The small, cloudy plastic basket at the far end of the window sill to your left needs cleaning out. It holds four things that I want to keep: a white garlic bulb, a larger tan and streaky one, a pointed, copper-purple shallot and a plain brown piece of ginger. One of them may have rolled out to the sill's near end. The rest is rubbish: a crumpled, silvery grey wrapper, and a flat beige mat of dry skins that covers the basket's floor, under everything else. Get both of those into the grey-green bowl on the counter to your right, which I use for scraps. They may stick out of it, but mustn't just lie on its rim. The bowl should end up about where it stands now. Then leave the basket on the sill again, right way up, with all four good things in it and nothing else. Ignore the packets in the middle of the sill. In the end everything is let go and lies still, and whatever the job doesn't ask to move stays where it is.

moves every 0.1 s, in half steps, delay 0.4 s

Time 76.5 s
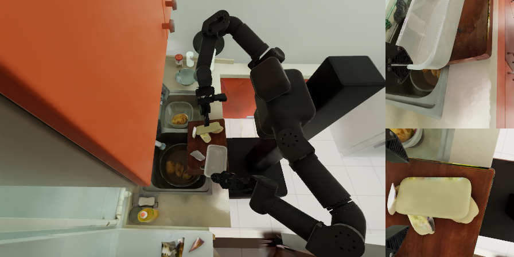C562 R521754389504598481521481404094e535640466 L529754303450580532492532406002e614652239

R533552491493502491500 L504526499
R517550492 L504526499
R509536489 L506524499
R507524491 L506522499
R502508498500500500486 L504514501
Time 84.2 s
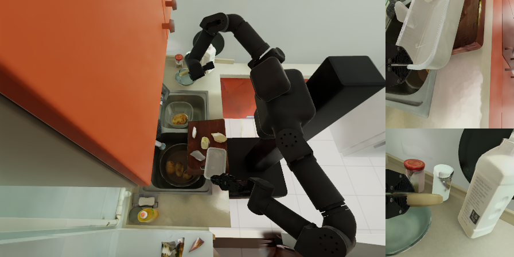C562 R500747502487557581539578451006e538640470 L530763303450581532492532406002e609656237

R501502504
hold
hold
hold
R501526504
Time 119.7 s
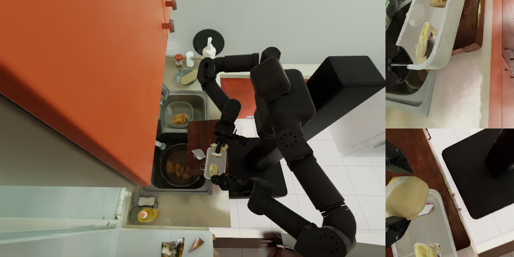C562 R541753342503600505461506408066e523680422 L530763303450581532492532406002e609656237

R518566487503504492490e571626502
R520552497503504494490
R506528497
R502512498504500499514
R500506500504500499511
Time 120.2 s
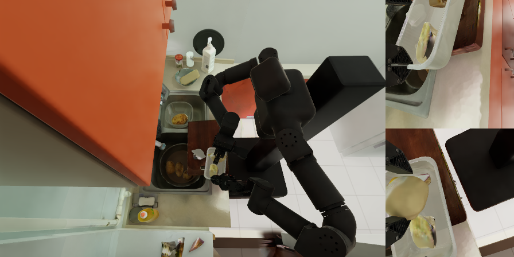C562 R540760331502600506464506407066e531698414 L530763303450581532492532406002e609656237

R498500500504500499509
hold
hold
hold
hold
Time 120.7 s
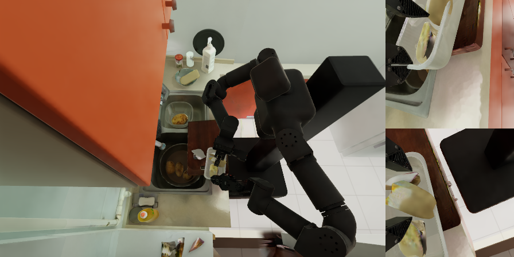C562 R540763331503600505463506407075e535703414 L530763303450581532492532406002e609656237

R496452501
R493406505500500498500
R484426500
R488472498
R500498500
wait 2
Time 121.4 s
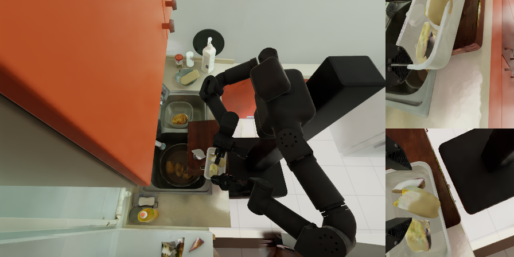C562 R539752332504600505463506407075e531697414 L530763303450581532492532406002e609656237

hold
R475506510500514500500
R448512517500530498500
R430516522498538498500e485476526
R428516522498538500500e481468523
R423512527500536502500
R427516524500536500500
R442514518500530498500e489478512 L500496470
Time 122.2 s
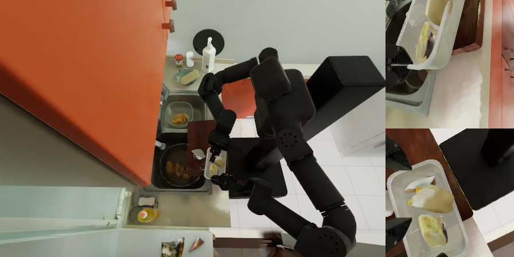C562 R533753334506600504451506413075e529694416 L530763303450581532492532406002e609656237

R456510514500524498500e487470506 L500492439
R452504515500520502500 L495492422
R471504510500512502500 L494482428
R490502503 L495472432500496502498
Re492478499 L493452447499490504498
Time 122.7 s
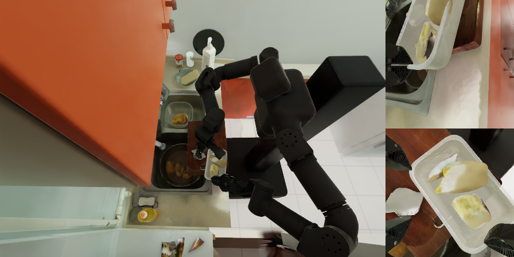C562 R518757338508600501428506431075e526690420 L530763300451581533492533406002e611655238

Re490474499 L493438461499486506498e538452523
R494498503 L492430473499488506498e536448525
L500456482498492502498
R504502499 L496456484501492504498
L491442481501490504498
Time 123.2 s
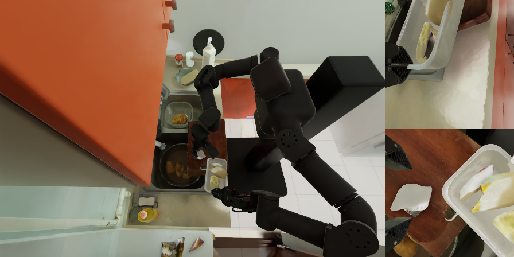C562 R513757340508600501423506436075e525686420 L529755283448580529496532405002e621647242

L484430474499488506498
Re494480499 L488450484499492506498
Re494480499 L479456481499486504498e510478515
R496498501 L471448478501478504498e506478511
L472454476497482505498
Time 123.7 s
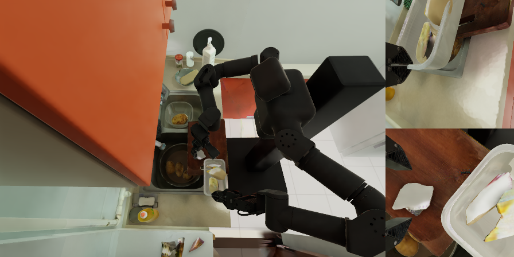C562 R513757340507600501423506436075e524685420 L528741278442578524504532405002e629639247

L473462480498476502498
L465462479500466500498
L455458480498462502498
L451458481498462502498
L447460485500464502498
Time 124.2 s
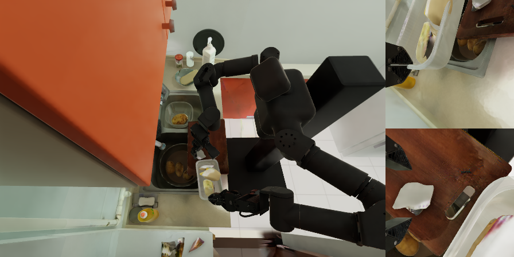C562 R513757340507600501423506436075e524683420 L522730272437576514518532407002e632635250

L441460482500462502498
L439462484500462502498
L439462484500464502498e426530464
L441462484500464502498e417534467
Re496490501 L443464480500462502498
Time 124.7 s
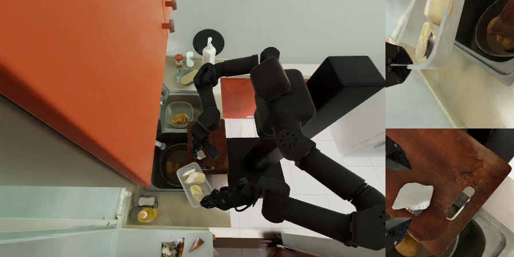C562 R513757340507600501423506436075e523683420 L511721266437577490551531420002e626638246

Re496490501 L443466482500462502498
L443466480500462502498
L445470479500462502498
L448474477500460502498
L452480474500460502498
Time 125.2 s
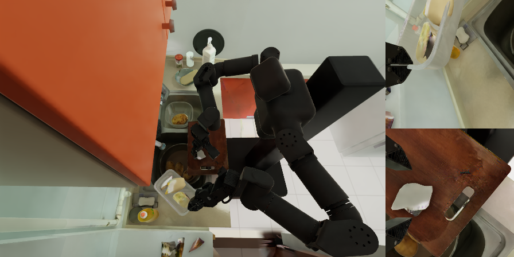C562 R513757340507600501423506436075e523682420 L498712260444577468576531442002e606649238

L456482472502462502498
L454484460502470502498
L452486446501478504498
L458490441498482502498
L467498438500482500498
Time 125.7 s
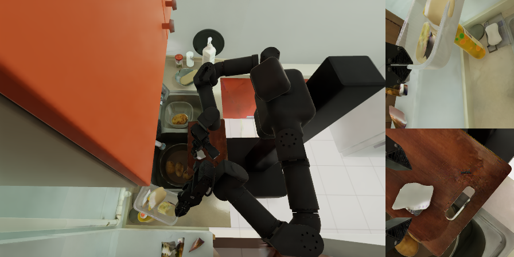C562 R513757340507600501423506436075e523681420 L485706253461576449592530476002e581664238

L475506433500482500498
L476510431500484502498
L477514437498486502498
L482520440500486500498
L488528457500494500498
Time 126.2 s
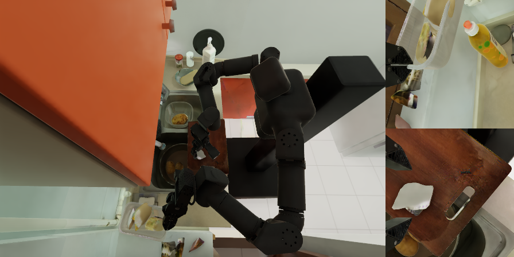C562 R513757340507600501423506436075e523681420 L476705238471577443595531492002e571668240

L494532475
L500530488
L503522494
L501510496498498500516
L502506498498498500516
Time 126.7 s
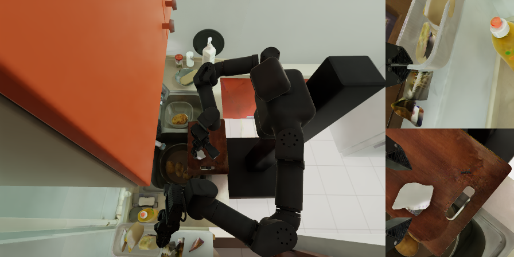C562 R513757340507600501423506436075e523681420 L471710227474576441595532500002e569670241

L502506500500500500513
L502506500502500498505
L502506500
L502504500
hold
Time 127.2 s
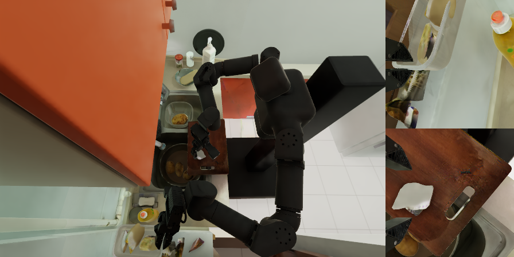C562 R513757340507600501423506436075e523681420 L471713225474576440595533500016e569671241

hold
L506482513
L509468523
L507458523
L506464517
L506470513
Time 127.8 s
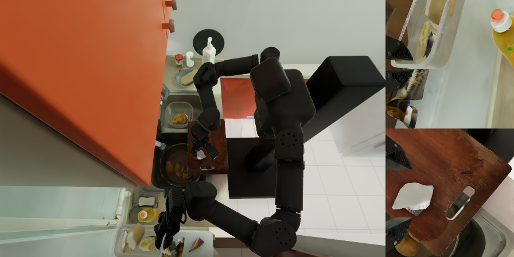C562 R513757340507600501423506436075e523681420 L472713226475576440595532500017e569670241

L506476511
L503480508
L503484506
L503484506e500484498
L503486506e500482498
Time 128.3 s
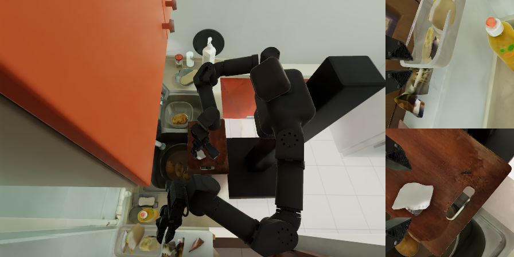C562 R513757340507600501423506436075e523681420 L474706231475576441595531500017e569669241

L503486504
L503488504
L505490503
L502494502
L502496500
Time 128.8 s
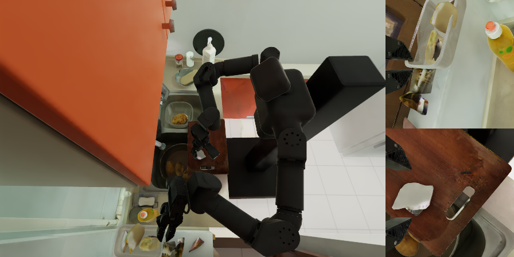C562 R513757340507600501423506436075e523681420 L474703233474576440595532500017e569667241

hold
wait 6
R493528505500502500516
R487558508500506500516
R488572512502506498513
R493566509502504498505
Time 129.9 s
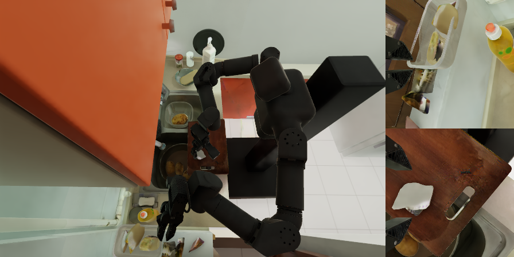C562 R513757340507600501423506436075e523682420 L475702233475576441595532500017e569666241

R497560505
R502546502
R502534502
R500516500500500500460
R500506500500500500460
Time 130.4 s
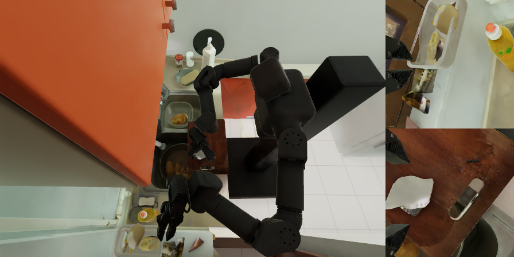C562 R510772341507600500421506439091e525688420 L475702233475576441595532500017e569666241

R498502500500500500460
R500502500500500500460
R500504502500500500460
R500504502500500500460
R500504502500500500460
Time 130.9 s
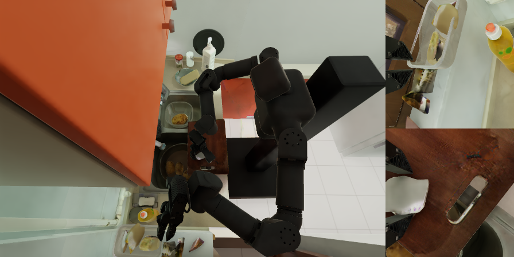C562 R511775341507600501421506439062e527690419 L475702233475576441595532500017e569666241

R500502502500500500460
R500454502
R500406502
R493404495
R491430495
R498466500
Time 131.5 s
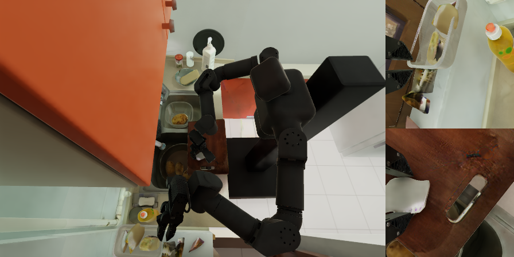C562 R511775341508600501421506439057e526690419 L475702233475576441595532500017e569666241

R496484499
R498494500
R498496500
R498496500
R498496500
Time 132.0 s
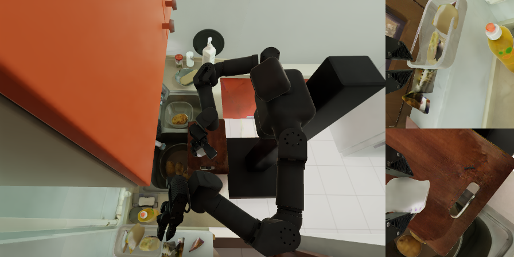C562 R511760341507600501421506439057e523682420 L475702233475576441595532500017e569666241

R498496500
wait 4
R506500529500496500490 L516500500497512496506
R512498559500492498490 L532502500497522492506
R510500573500490500490 L538502497499524490505
R512500573500490500490 L536504499499526490507
R512500573500490500490 L536502497497526490506
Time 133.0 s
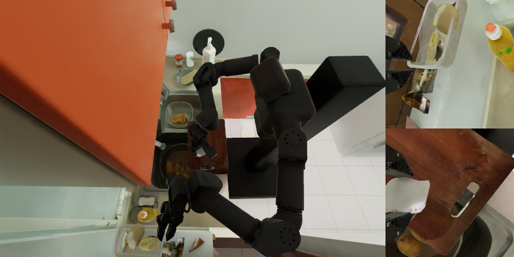C562 R511759342507600500421506439056e523682422 L476702233474576441595531499018e571666241

R510500571500492500490 L538502499497524490500
R512500571500492502490 L536502499499526492507
R512500571498490502490 L536502499499526492506
R512502573498490500490 L538500497499524490505
R510502573500492500490 L534500499499524490508
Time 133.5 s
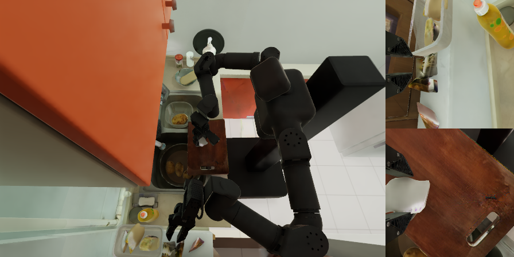C562 R514758360508600501426507433056e525680440 L485702233469578445595522478027e585660237

R512500573500492500490e528472569 L534498499499526492506
R512500571500490500490e531470566 L536498499499526492500
R510498573500490500490 L536498497499524492507
R512500573500492502490 L534500499499524492506
R512500573500492502490 L536500499499524492505
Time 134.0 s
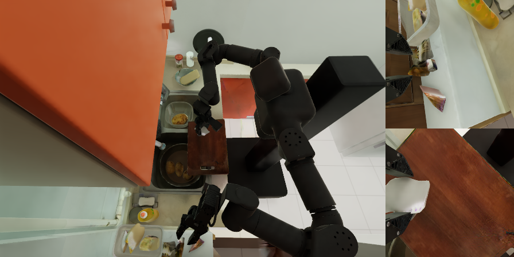C562 R517758378508600500432506427056e531677459 L495703232465580452589513456037e600654236

R514500573500490500490 L536500499499526492508
R510500573500492500490 L536498497499526490506e536472513
R510502573500492500490 L536498497499524490500e532472514
R510500571500492500490 L526502498499516494500
R510500573500492500490 L514502500499508496500
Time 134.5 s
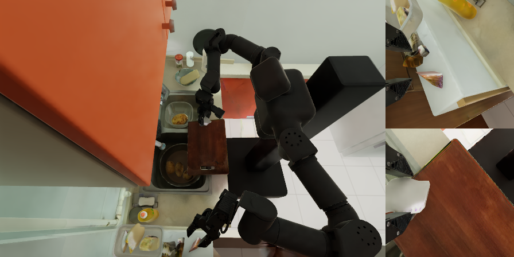C562 R521758396508600501439506421056e542671475 L505704232461583459577505437045e611649239

R508500572498492500490 L508502501500506498500
R504502574498492500490 L504502501
R499502577500492500490
R496500575500494500490
R490500574500494500490
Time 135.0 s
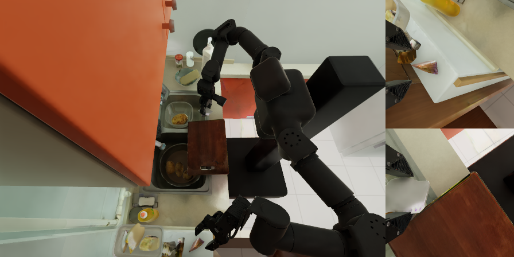C562 R524757416508600501447505416056e558666489 L512704232460585464567500426050e617645241

R486502577500492500490
R486502575500492502490
R482500575500494502490
R478500572500492500490
R472500573500492500490
